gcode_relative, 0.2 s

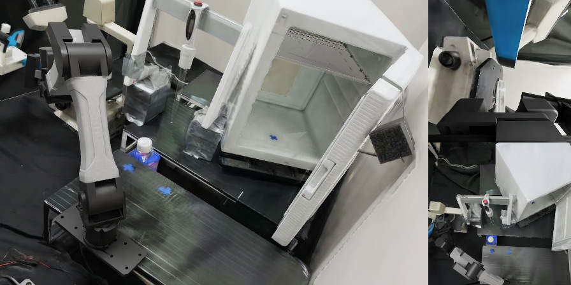R 366 410 59, 86 43 -29, 24 15 96, 18. Camera -374 -297 685, 75 26 -60, 51 -82 27

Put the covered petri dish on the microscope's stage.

G91 G1 X1.1 Y0.5 Z1.9 A-1.5 B3.1 C0.0 S33.0
